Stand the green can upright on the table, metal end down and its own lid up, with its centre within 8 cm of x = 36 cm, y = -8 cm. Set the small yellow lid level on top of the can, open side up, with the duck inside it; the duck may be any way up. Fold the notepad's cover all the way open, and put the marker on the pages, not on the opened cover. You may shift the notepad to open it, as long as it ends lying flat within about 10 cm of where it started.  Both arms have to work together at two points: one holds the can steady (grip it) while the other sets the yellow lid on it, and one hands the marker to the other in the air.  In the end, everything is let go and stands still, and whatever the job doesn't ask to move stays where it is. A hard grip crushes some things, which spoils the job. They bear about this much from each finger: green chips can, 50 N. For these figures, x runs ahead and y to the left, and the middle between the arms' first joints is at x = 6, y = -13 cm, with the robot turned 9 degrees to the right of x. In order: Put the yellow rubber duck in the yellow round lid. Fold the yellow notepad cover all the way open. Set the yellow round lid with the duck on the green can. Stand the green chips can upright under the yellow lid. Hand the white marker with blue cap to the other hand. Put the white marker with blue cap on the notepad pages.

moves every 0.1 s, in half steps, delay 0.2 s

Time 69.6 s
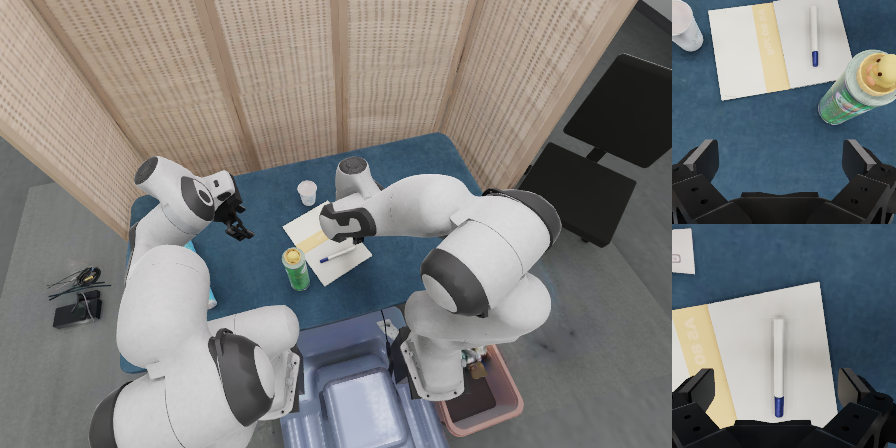C560 R505749386499600499539500408085e552617304 L431713375538591516539500408085e447624256

hold
hold
hold
hold
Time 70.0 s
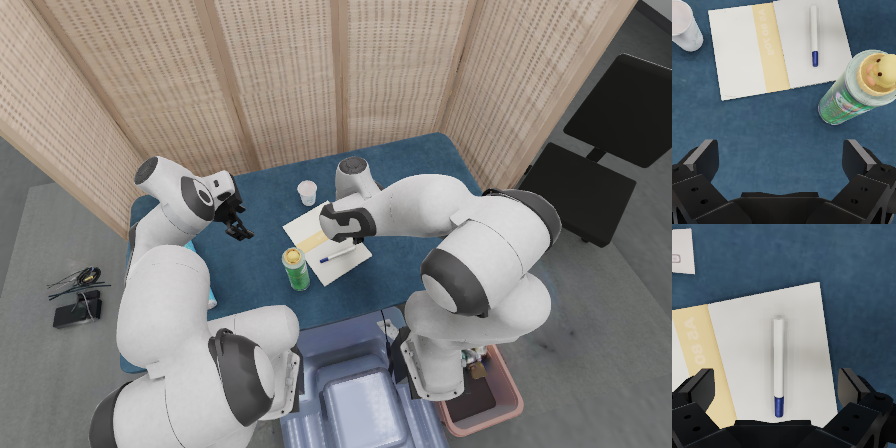C560 R505749386499600499539500408085e552617304 L431713375538591516539500408085e447624256

done
